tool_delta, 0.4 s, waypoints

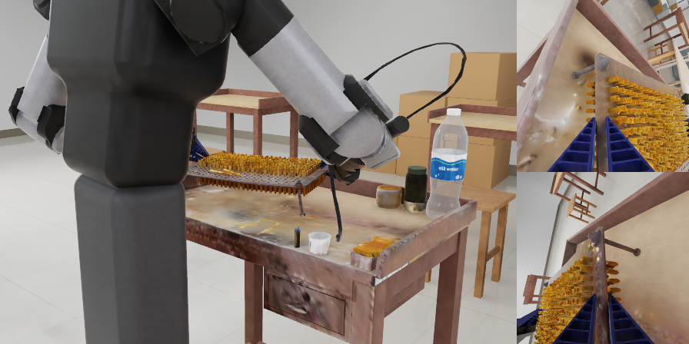R 170 316 1355, -18 40 90, 52 81 -25, 15. L -142 323 1511, 78 52 34, 61 -72 -31, 14. Camera 419, 0 23 97, 100 0 0

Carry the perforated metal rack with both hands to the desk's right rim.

R503483498502499499485 L506511494499501501486
